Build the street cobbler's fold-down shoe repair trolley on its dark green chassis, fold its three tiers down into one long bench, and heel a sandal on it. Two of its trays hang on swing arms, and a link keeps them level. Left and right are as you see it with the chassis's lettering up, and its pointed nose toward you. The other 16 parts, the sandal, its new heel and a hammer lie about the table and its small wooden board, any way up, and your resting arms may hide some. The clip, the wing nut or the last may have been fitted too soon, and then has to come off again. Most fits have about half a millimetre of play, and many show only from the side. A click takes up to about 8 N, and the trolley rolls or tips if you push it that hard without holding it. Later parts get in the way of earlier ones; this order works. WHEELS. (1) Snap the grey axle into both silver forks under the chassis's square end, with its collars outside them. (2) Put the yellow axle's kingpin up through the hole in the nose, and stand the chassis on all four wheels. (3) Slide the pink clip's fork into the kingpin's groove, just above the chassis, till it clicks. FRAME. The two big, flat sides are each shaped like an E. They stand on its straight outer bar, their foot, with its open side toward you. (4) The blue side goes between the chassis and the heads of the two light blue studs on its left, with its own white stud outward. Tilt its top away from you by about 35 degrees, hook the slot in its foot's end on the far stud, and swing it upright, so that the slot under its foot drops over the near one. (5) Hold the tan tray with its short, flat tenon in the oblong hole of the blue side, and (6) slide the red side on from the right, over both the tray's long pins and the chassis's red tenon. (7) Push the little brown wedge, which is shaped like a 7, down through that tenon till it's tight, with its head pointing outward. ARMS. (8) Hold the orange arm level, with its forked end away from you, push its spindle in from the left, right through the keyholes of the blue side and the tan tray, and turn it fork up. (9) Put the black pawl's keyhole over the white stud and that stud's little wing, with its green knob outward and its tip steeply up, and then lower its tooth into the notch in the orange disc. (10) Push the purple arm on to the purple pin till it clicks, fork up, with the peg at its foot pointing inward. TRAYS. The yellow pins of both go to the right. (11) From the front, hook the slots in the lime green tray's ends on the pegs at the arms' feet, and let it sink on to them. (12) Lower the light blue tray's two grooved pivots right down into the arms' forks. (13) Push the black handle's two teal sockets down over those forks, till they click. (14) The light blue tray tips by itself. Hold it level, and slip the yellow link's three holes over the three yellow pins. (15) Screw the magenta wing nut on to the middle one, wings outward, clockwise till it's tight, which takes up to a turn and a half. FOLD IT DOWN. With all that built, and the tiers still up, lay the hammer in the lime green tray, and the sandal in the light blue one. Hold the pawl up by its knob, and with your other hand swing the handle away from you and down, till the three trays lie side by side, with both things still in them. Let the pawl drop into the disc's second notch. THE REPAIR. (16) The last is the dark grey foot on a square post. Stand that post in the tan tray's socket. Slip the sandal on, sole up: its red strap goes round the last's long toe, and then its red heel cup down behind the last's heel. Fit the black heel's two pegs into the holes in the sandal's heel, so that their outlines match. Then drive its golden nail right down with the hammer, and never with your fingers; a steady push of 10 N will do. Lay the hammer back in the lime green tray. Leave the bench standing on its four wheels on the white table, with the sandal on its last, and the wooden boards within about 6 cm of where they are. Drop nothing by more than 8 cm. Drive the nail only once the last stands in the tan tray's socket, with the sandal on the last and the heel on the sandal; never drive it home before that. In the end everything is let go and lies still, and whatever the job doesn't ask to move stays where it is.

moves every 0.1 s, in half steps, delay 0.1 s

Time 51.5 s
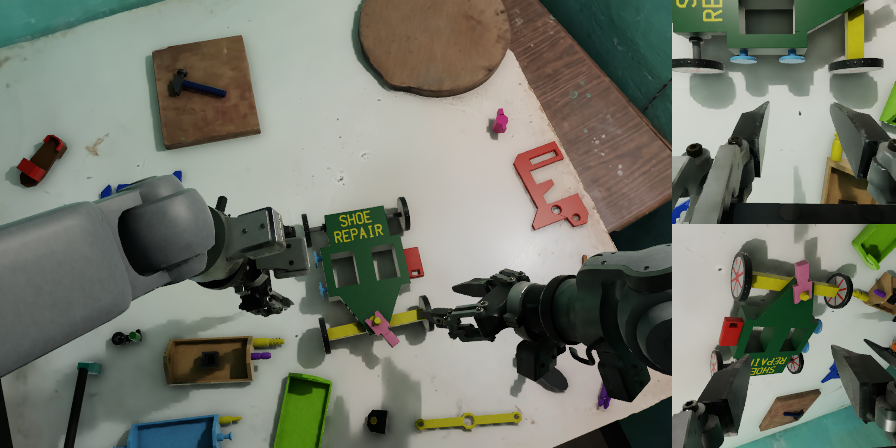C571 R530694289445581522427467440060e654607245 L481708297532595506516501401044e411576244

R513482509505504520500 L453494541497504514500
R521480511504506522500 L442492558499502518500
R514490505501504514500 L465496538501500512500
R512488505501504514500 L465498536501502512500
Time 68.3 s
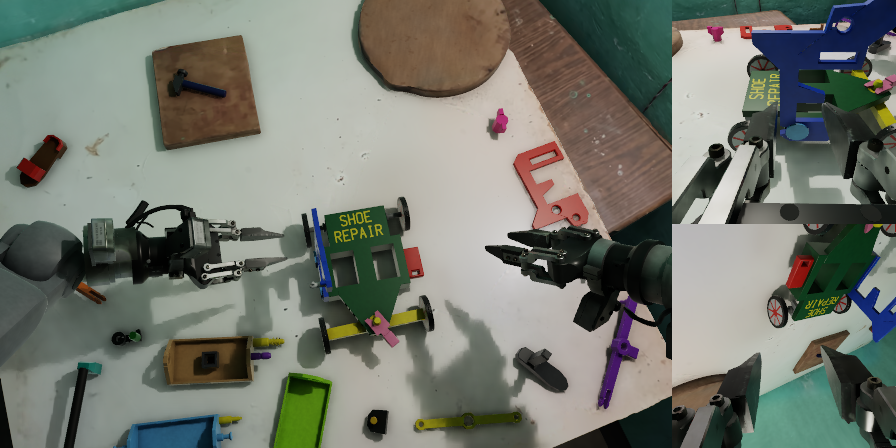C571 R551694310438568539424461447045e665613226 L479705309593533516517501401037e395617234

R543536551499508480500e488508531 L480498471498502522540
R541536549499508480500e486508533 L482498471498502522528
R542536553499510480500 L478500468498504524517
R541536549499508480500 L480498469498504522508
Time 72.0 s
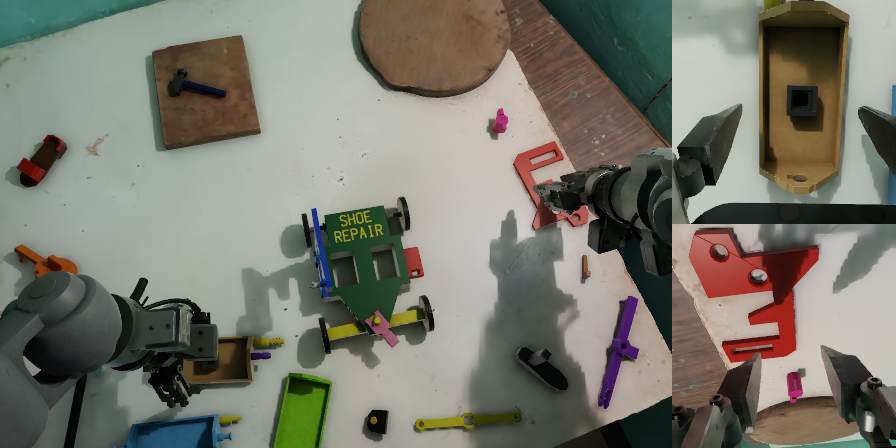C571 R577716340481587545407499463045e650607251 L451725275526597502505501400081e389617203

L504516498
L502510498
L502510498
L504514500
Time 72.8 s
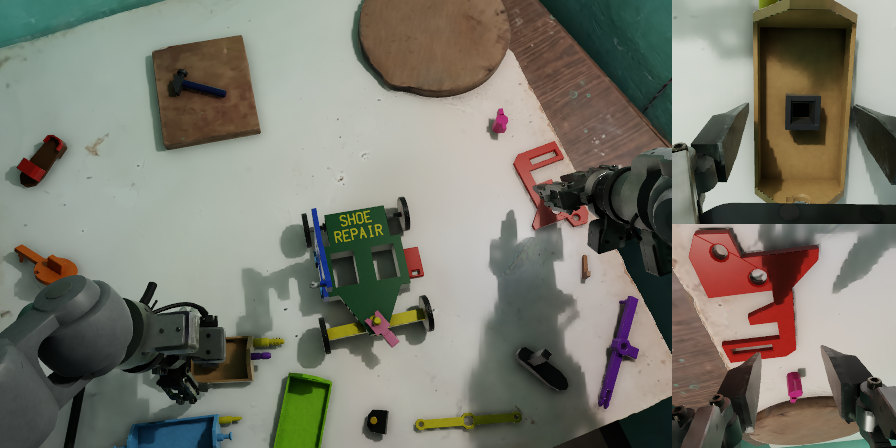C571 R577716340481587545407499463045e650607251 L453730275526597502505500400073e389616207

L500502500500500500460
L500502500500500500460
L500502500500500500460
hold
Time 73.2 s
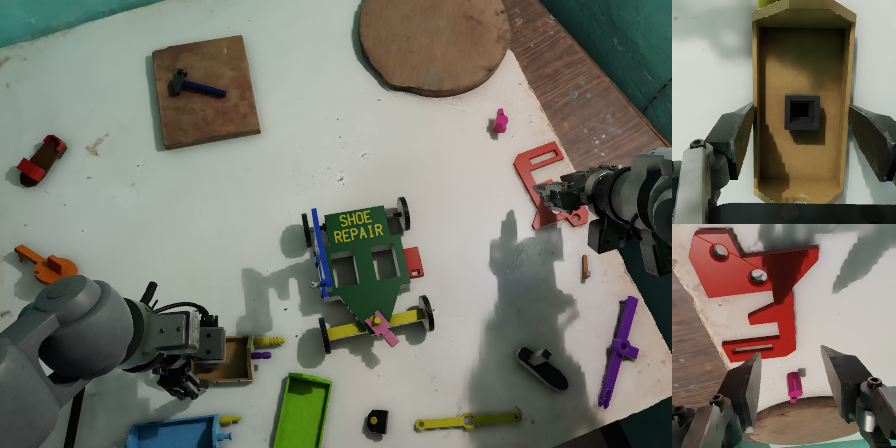C571 R577716340481587545407499463045e650607251 L453730275526597502504501400064e389616207

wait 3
R495524512500500500488
R491542521500500500488
R493550520498500498492
R497540514
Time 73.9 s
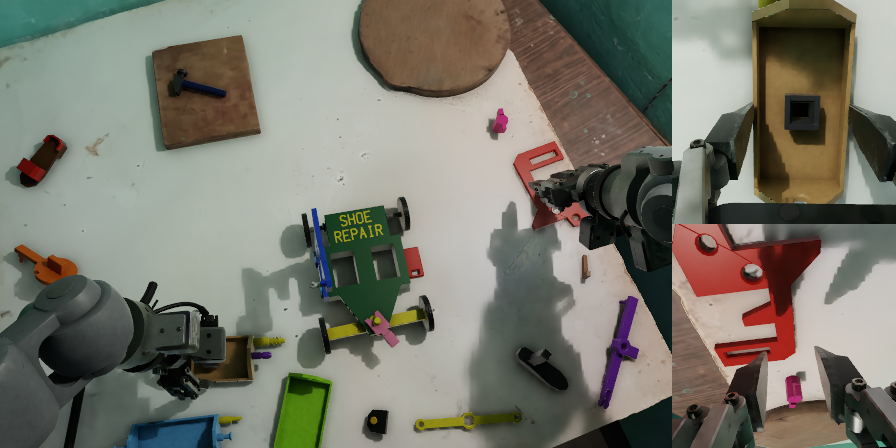C571 R576721343480587546407498463035e648609254 L453730275526597502504501400064e389616207

R497532512
R499528512
R499524510
R499520508
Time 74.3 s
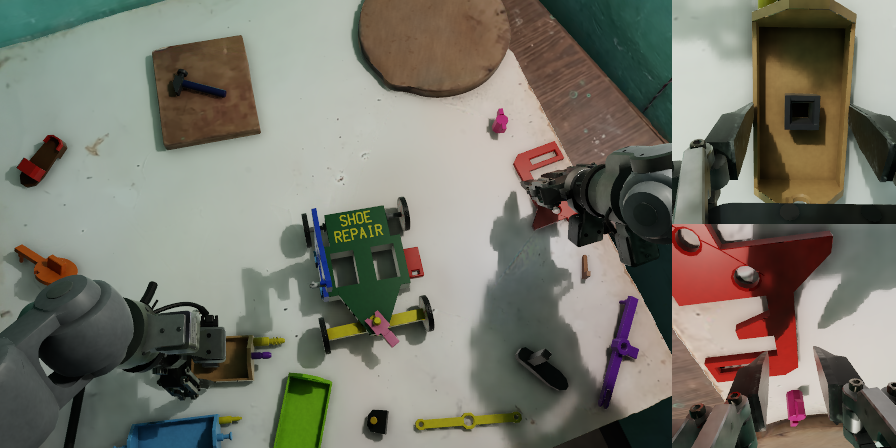C571 R575726345481587545407499463034e645611258 L453730275526597502504501400064e389616207

R500518506
R500516504
R500516506
R500516506
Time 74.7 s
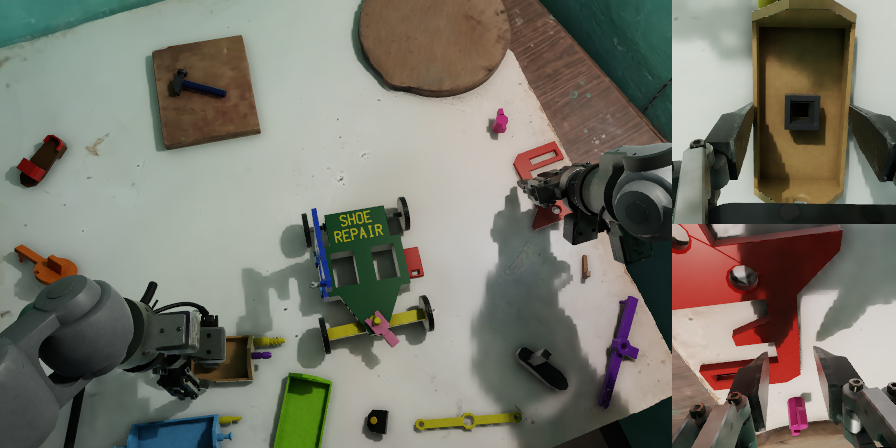C571 R574729346481587545407499463034e643613259 L453730275526597502504501400064e389616207

R500512504500500500486
R502508500500500500486
R502504498500500500470
R502502498500500500477
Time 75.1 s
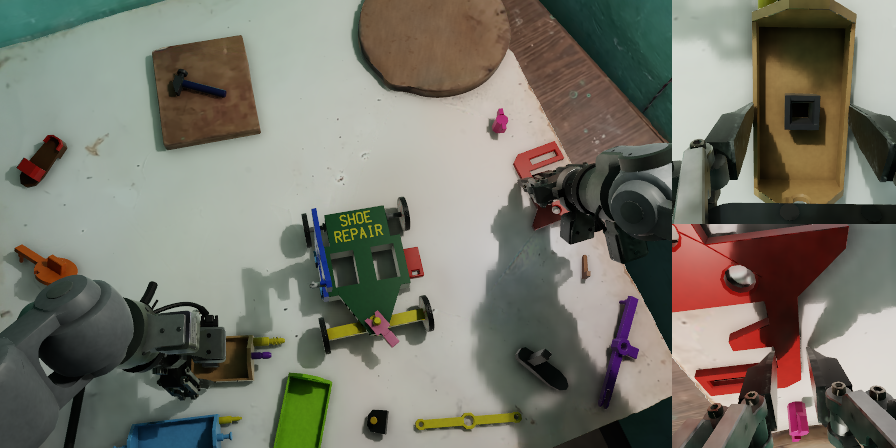C571 R574731347481587545407499463023e642614260 L453730275526597502504501400064e389616207

R502502498500500498485
R502502498500500498485
R500502498500500500485
hold
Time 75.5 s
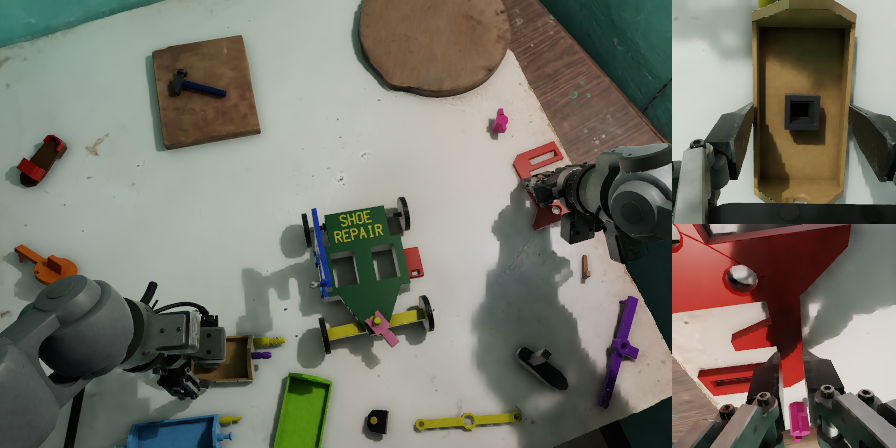C571 R574731347481587546407499463016e642614260 L453730275526597502504501400064e389616206

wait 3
R500492498 L498492498
R500482500 L498482498
R496456498494504504490 L500446502
R490430501490510505490 L504416506
R485432507489514509490 L505410512
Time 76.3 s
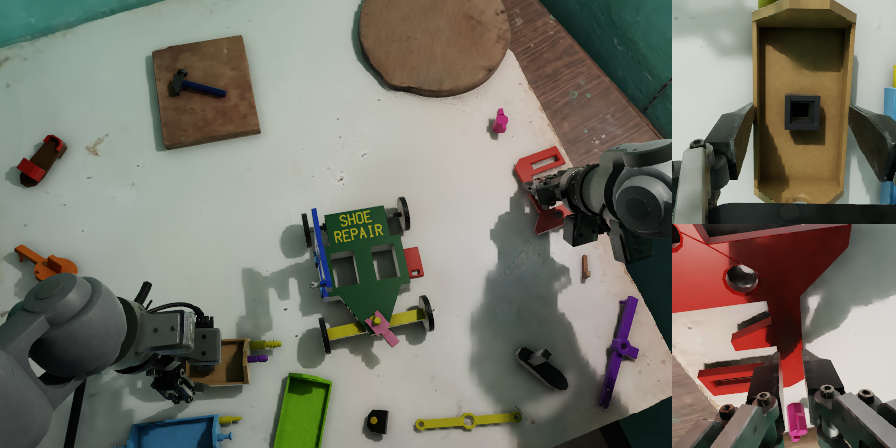C571 R574727345481589542406496465016e643612259 L452724273525597500505499400064e389617203

R482450505489514511490 L505416510
R488464501485514509490 L503420508
R493472508492510505490 L503448508
R489470509494510506490 L509448513
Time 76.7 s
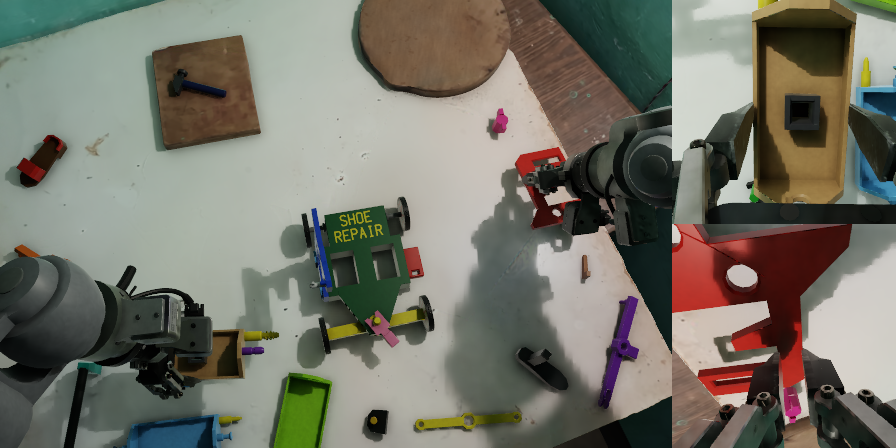C571 R571720343479592534404487475016e643608259 L452708274526597501504500400064e389619197

R488472499487514507490e485470511 L513436509
R486466503485516509490e481464513 L519422517504500498490
R497474508494510504490 L513450513
R498480506494510504490 L519454515502498500490
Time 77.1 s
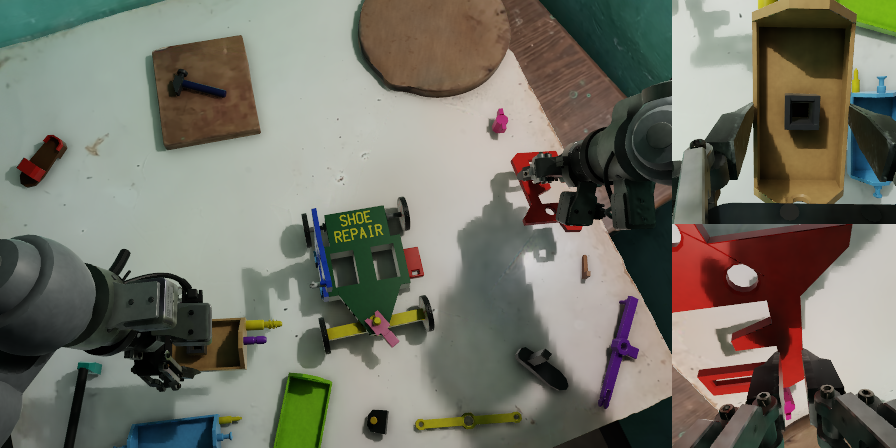C571 R568715342476593527403480486016e640604261 L455697276526597501505500400064e389619199

R490482497485514509490 L529444516
R488476501485514509490e481476511 L534430524
R493478510494510506490e483474509 L521454517
R496484506492510503490 L523458520502498500490
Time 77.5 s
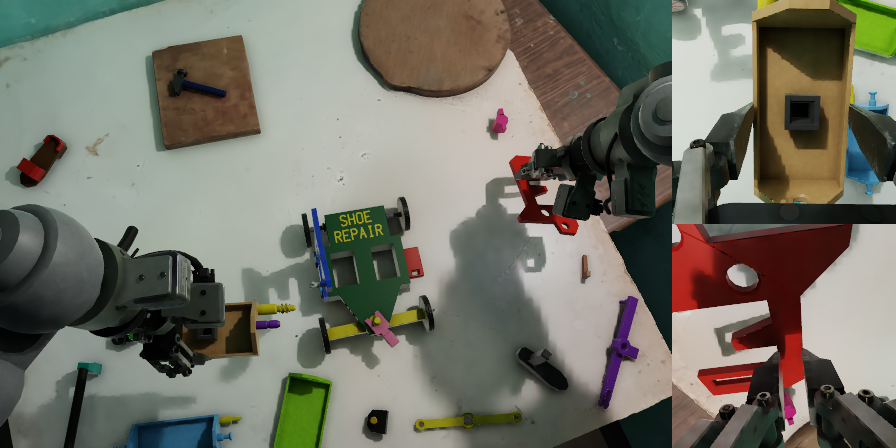C571 R566713340473594520404474496016e638602262 L460687278526597501506500400064e389616205

R492488499485514507490 L533448522
R488484501485514509490 L540436529502498500490
R494488506492510505490 L525458520
R492488503492510505490 L525464522
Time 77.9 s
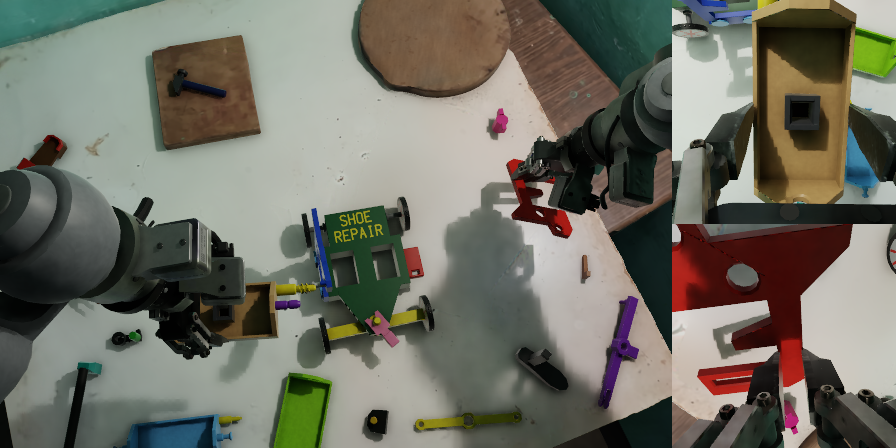C571 R564711339470595513405469508016e636600264 L466678282527596501507500400064e390609213

R486488497487514509490 L536456525500494502490
R486488499485516509490 L536444533502492504490e540348531
R494492504492510505490e487492507 L512462527504494504490
R492492503492508505490 L522472524
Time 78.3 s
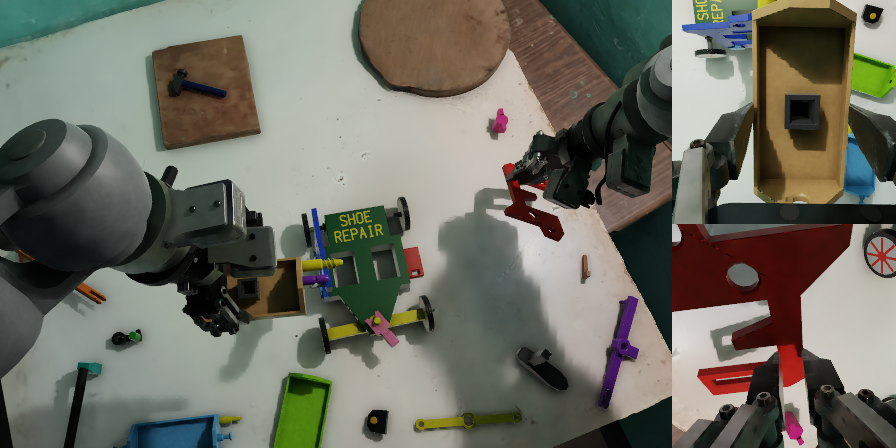C571 R562710337466594507408465519016e634600265 L474669287526596502510500400064e396588219

R490492497485512507490 L546468527500496500490e542424537
R490490499483516509490 L554460536e555408542
R496496502492510505490 L528476524
R496498502492510503490 L534488526502498500490
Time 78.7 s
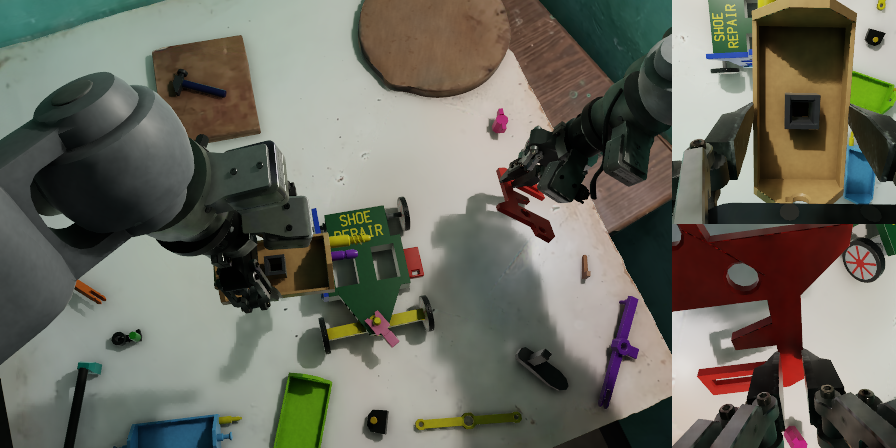C571 R559709336461592501412463530016e632600266 L482664292526597503512500401064e404574225

R488496495485514507490 L554494532500496500490e551446544
R488496497483516509490e500522504 L564494536500496500490e569434551
R496498502492510505490e506522500 L534496524
R490496503491512507490 L529518520
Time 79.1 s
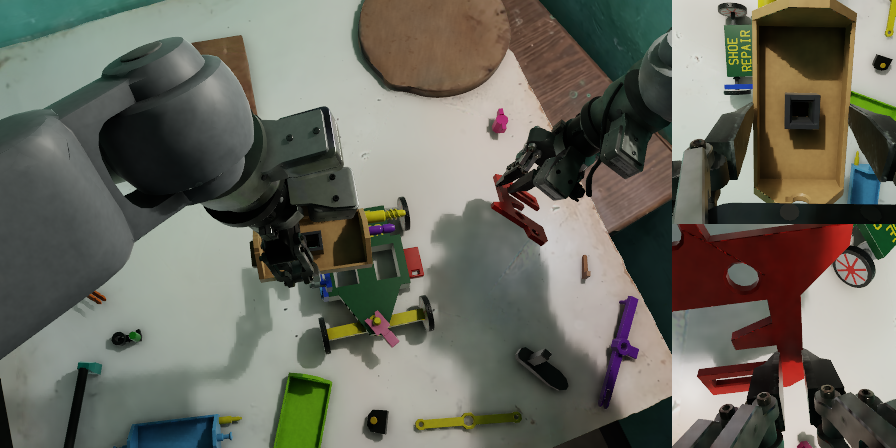C571 R557709334457590496417463541016e632602267 L492662298526596504514500401064e413564233

R486494499485514509490 L545536523500498500490e549472545
R486496497483516509490 L553546520e564466555
R492496501492510505490e506524498 L527528512
R492496501492510505490e508528497 L523534512
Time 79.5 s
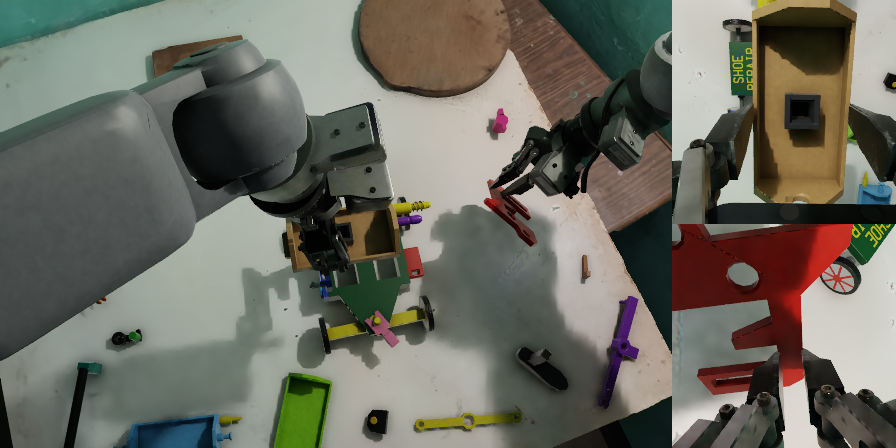C571 R555709332452587491423463552016e631606268 L500669302526597504515500401064e423559242

R486494499487514511490 L537546517500498500490e551484542
R486496499483516511490 L545556513e569480551
R494498502490512505490 L523536510
R492498503492512505490e506526498 L517540509500498500490
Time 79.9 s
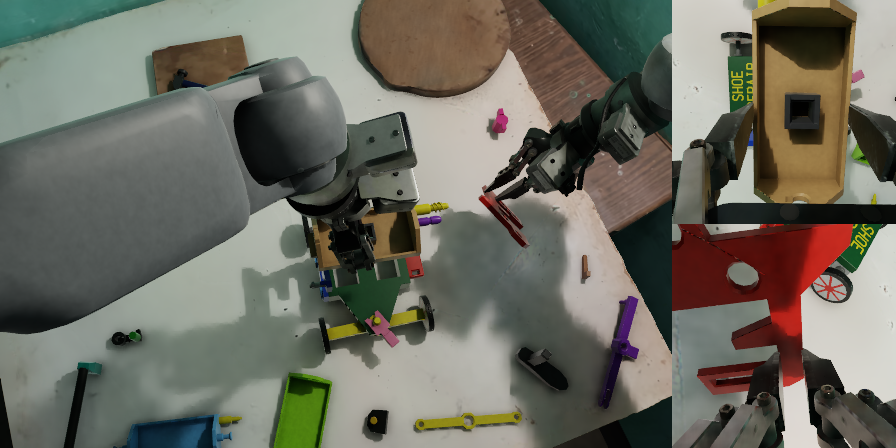C571 R553709331446583487430465562016e632611268 L507678305525597504516500401064e432557250

R484496497487514509490e508534497 L527552514e552496538
R482498497483516513490 L534566508e567498549
R492498501489510507490 L514540507
R494500502492510505490 L504544502
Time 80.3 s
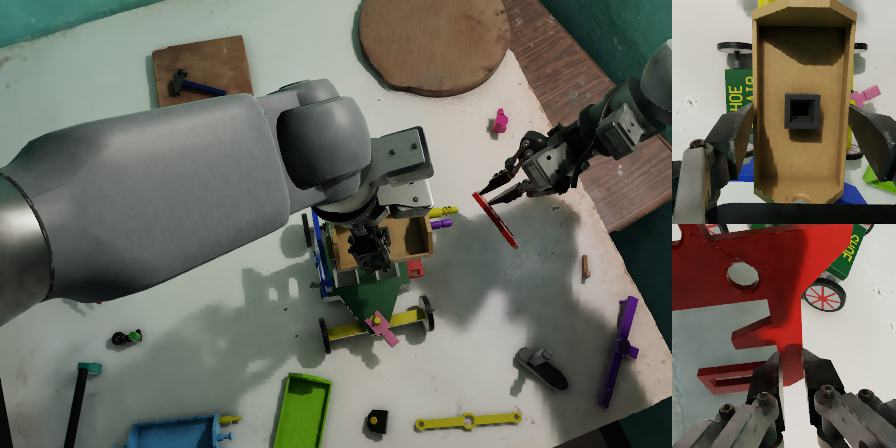C571 R550710329440579484438467571016e633616267 L512688307526597505517501401064e441558257

R484496499487514509490 L506558502e526516532
R486500495483516509490e506532494 L504572496e531522538
R494500500490512505490e506530494 L498548496
R486500499485516511490 L498518498
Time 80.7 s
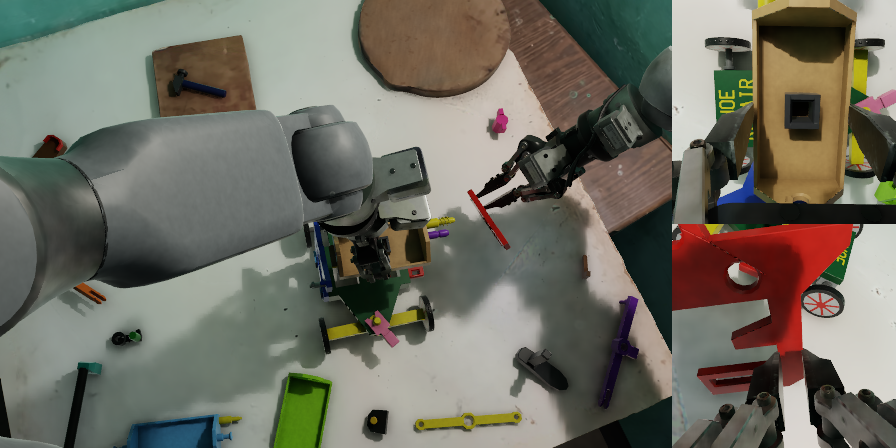C571 R548710328436574482446472579016e633620267 L512699307526597505517500401064e445561263

R478502494477522514490
R481512491475524514490 L504498502
R481514491475524514490 L504498502e516490499
R482514493475522514490 Le518488499
